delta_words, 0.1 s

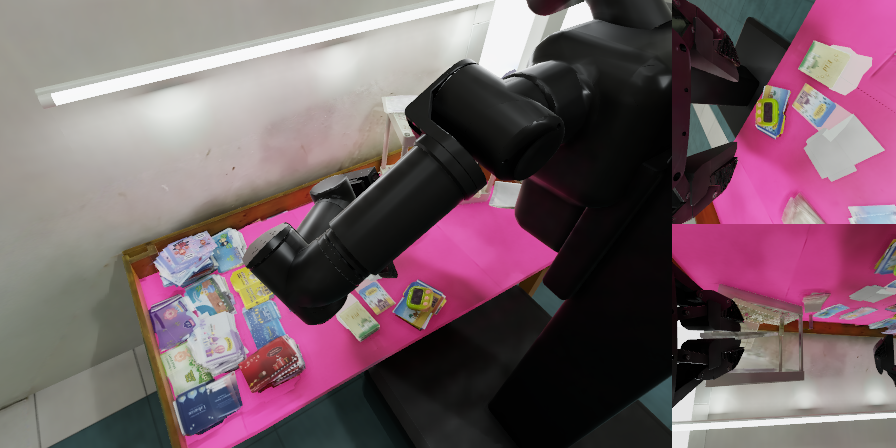R 489 735 750, -70 20 69, -15 -98 14, 9. L 156 774 592, 47 87 -17, 34 0 94, 82. Camera 919, 0 73 68, 100 0 0

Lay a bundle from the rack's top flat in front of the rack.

R right 8 down 29 near 6 tipnear 2 tipright 1 close 9 L tipaway 0
